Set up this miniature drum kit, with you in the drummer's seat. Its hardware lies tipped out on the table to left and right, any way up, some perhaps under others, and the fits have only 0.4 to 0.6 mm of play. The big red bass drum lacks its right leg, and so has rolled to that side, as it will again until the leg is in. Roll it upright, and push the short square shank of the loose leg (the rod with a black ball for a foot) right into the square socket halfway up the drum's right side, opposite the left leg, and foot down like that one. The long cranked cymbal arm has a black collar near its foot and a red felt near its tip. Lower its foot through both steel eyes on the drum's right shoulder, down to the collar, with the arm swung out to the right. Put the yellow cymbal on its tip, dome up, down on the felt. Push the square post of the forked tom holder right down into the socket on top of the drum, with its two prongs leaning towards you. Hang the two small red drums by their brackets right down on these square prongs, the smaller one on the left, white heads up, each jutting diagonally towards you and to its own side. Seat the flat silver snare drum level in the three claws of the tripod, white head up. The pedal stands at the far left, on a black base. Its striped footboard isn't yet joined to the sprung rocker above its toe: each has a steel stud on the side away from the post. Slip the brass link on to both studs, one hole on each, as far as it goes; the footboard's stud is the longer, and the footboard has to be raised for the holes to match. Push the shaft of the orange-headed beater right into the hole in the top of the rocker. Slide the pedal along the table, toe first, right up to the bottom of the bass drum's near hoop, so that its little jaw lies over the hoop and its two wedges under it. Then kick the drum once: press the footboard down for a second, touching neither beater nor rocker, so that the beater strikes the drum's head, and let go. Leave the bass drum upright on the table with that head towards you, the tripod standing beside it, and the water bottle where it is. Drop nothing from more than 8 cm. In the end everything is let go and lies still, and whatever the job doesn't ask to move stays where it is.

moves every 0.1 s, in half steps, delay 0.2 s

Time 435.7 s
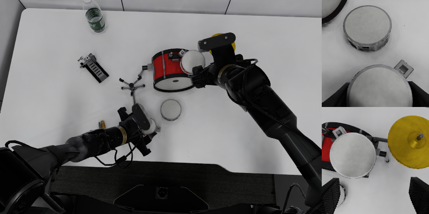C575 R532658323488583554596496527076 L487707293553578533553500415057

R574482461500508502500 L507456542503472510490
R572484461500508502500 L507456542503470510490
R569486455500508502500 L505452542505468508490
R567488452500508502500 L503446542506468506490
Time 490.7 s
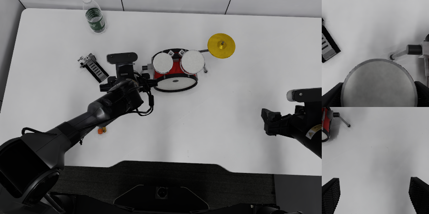C575 R569650291492582557599502510076 L472690326492586550599503512072

hold
hold
L500500498
L500496496
L500496494
L497496492
L496498494
L494498498
L498498502
L500498504
L506496500
L508496497
L504496498
L502496494
L502496496
L500496498
L500496498
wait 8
L502498502
L502496502
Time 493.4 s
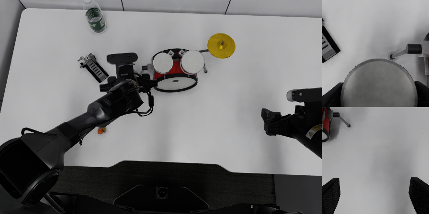C575 R569650291492582557599502510076 L472690326492586550599503511072

L502498502
L502498502
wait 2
L502496504
L502494506
L500494506
L500494504
L500496504
L500496504
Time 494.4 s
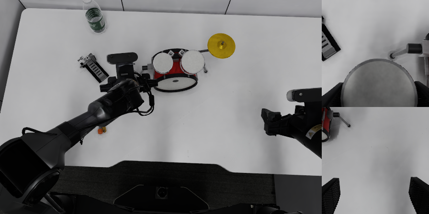C575 R569650291492582557599502510076 L472690325492587549599503512072

L500496504
L498496504
L498496504
L500496504
L498496502
L498496502
L498496502
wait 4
L500500502498500500490
L500502502
hold
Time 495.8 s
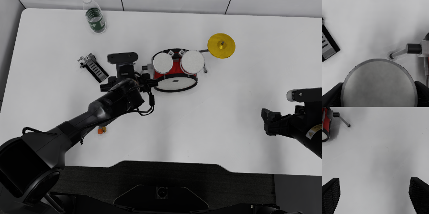C575 R569650291492582557599502510076 L472690326492587549599503512072

L500504498
L500506498
L500506498
L500504498
L500504498
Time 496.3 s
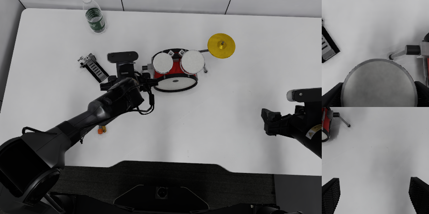C575 R569650291492582557599502510076 L473689326492587549599503511072

hold
hold
hold
hold
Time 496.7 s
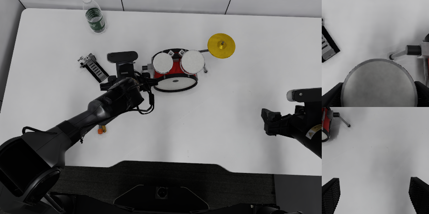C575 R569650291492582557599502510076 L472690326492587549599503512072

hold
hold
hold
hold
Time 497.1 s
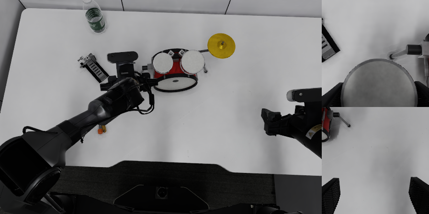C575 R569650291492582557599502510076 L472690326492587549599503512072

L502502498
L502504498
L502506498
L500508498
L500508498
L500510498
L500510498
L500508498
L500510498
L500510498
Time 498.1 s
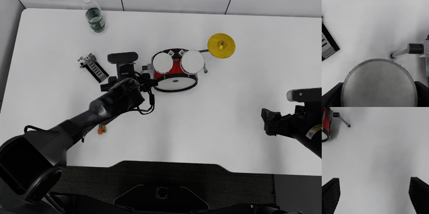C575 R569650291492582557599502510076 L472691326491587548599503513072

L500512498
L500512498
L500512498
L500512498
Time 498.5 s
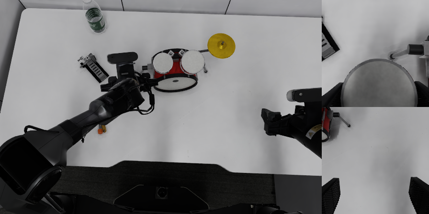C575 R569650291492582557599502510076 L472691326491587549599502513072

L500512496
L500500500500500500490
hold
hold
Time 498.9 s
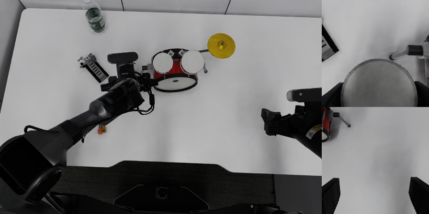C575 R569650291492582557599502510076 L473691326492587549599502512072

hold
L500500500500500500514
L500500500500500500513
L500500500500500500510
hold
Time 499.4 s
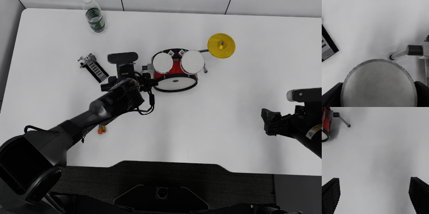C575 R569650291492582557599502510076 L473691326492587549599502512078

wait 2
L501478488
L502456476
L498446462
L489444453498498500500
L468462442494496498500
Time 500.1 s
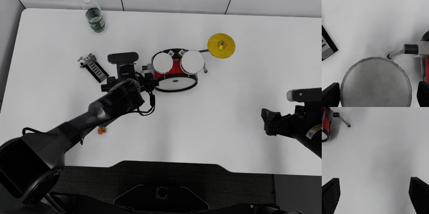C575 R569650291492582557599502510076 L473688325493586550599501512083

L450478433492494499500
L459490449494496498500
L455502451494494498500
L448510447494494496500
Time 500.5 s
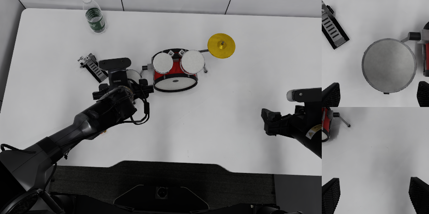C575 R569650291492582557599502510076 L469682316493587548599500513083

L446512447494492496500
L450520447492492495500
L454528447492494493500
L461530450492494493500
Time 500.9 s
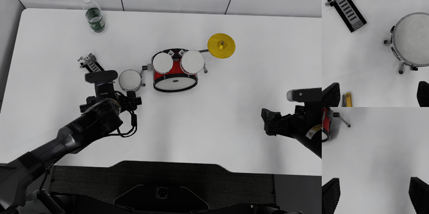C575 R569650291492582557599502510076 L460684307492589544599502516083

L465536450492494495461
L467540450490494495461
L469540452490494495477
L480526469494496494500
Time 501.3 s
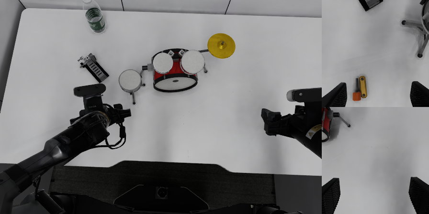C575 R569650291492582557599502510076 L453690298492592539598501518059

L486522475496496496500
L488518477496496496500
L486518477496496496500
L487516479496496496500
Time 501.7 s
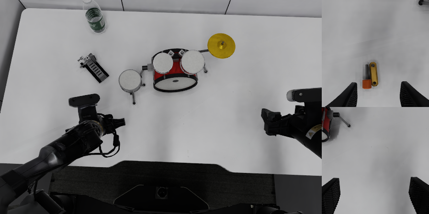C575 R569650291492582557599502510076 L449696292492594534598501520045

L489512483
L493510486
L493508488498498496500
L493508488
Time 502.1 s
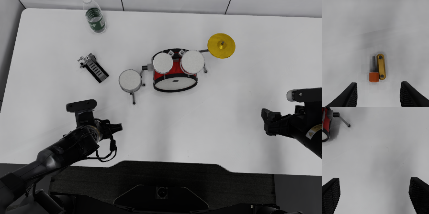C575 R569650291492582557599502510076 L447699289492595532598501521045

L493508488498496498500
L495506488
L498502494
hold
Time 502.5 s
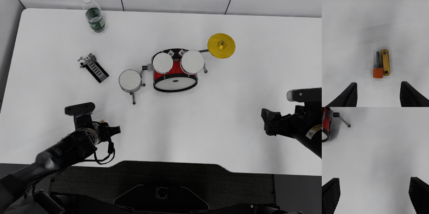C575 R569650291492582557599502510076 L445701287492595530598501521045

hold
hold
L500512504500498496481
L499528510502500496481
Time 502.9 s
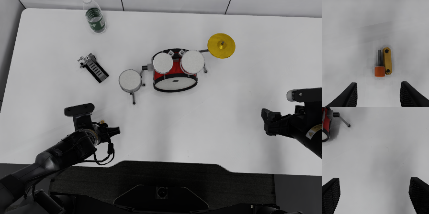C575 R569650291492582557599502510076 L445701286492595530598501522045

L499540514502500498491
L499542516
L499530514
L499526510
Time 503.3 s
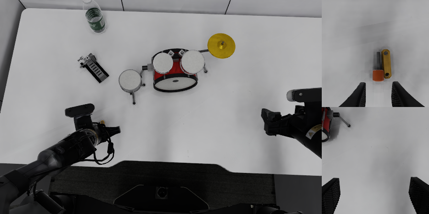C575 R569650291492582557599502510076 L445705288494595530597499523027

L497524508
L496524506
L496520506
L496520506
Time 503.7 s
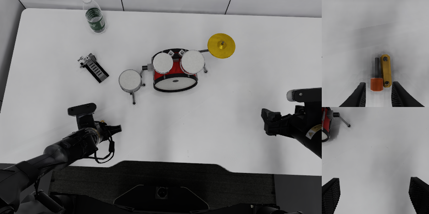C575 R569650291492582557599502510076 L446709289494595531597498523027

L496520506
L494520506
L494516502
L496510500
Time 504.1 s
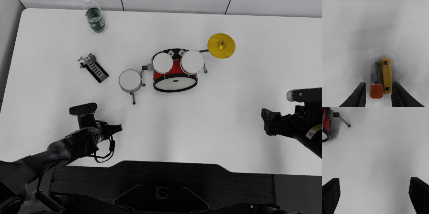C575 R569650291492582557599502510076 L445712290495595531597498523027

L496506500
L496504498
L496504498
L496504498
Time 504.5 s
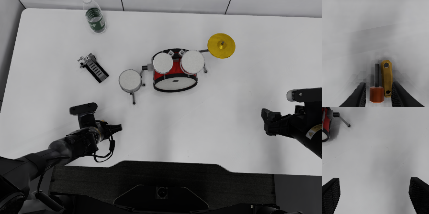C575 R569650291492582557599502510076 L445713291495595531597498523027

L498504498
hold
hold
hold
hold
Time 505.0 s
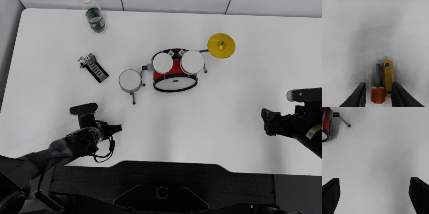C575 R569650291492582557599502510076 L445713291494595531597499522027

hold
L500502500
L500502500500500498473
L500500500500500498473
L500500500500500498486
L500500500500500500486
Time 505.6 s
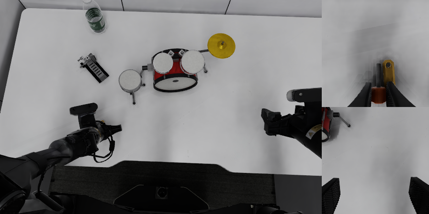C575 R569650291492582557599502510076 L445713291494595531597499522015

L500500500500500500486
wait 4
L500476500500496498490
L498452500498494496490
L496450502495484492490
L492458505491474491490
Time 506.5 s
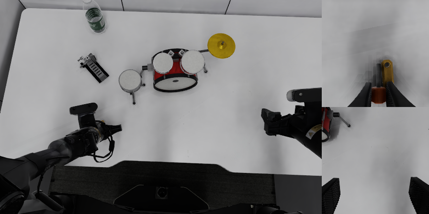C575 R569650291492582557599502510076 L445712290495595530597498522015

L492472507487466487490
L495480508487462485490
L499484510487460483490
L503486510487458481490
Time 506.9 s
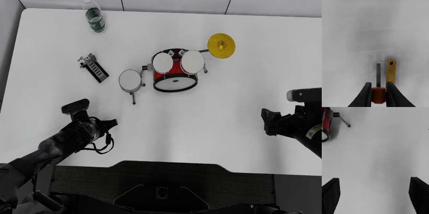C575 R569650291492582557599502510076 L443707290496597524593495536015

L507486512485460479490
L511486513484462477490
L515484515484462473490
L519482519486462473490
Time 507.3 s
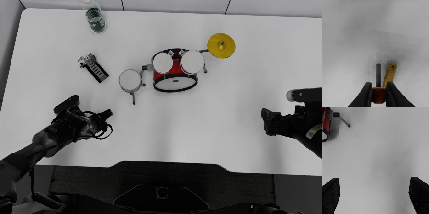C575 R569650291492582557599502510076 L443706292501599517581489558015

L522480523488464471490
L524476527490466469490
L526472532490468467490
L528468536492468464490
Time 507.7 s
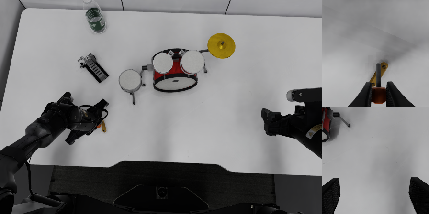C575 R569650291492582557599502510076 L445704294513599511564483575015

L527462542496468462490
L527458546498470462490
L525454552500472462490
L524450557502472462490
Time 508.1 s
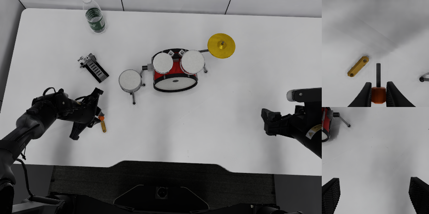C575 R569650291492582557599502510076 L448699300529595512544476586015

L520444561505474460490
L518440565507474459490
L513440571509474459490
L507444578509474459490
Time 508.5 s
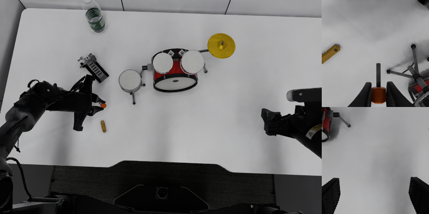C575 R569650291492582557599502510076 L450693308545587519523468592015

L497456584508474461490
L490466589508472463490
L492476565506482474490
L486482563506482476490
